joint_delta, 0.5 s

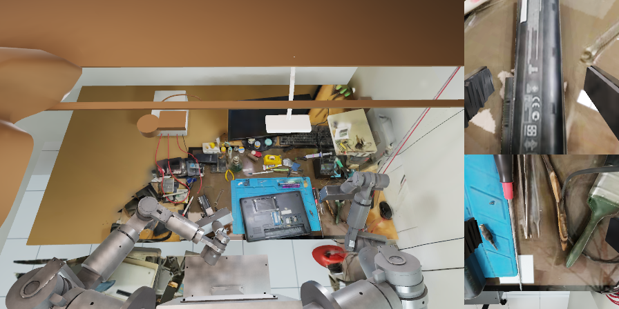R joints 120 -60 -71 -103 10 140 -8, 409 -534 90, -1 -2 -100, 1 -100 2, 96. L joints 25 96 24 -86 -47 105 -143, 378 89 36, 54 25 -81, 42 -91 0, 71. Camera 69 5 1269, 46 -3 -89, -3 -100 2

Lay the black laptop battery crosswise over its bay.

L506500507509505491500498
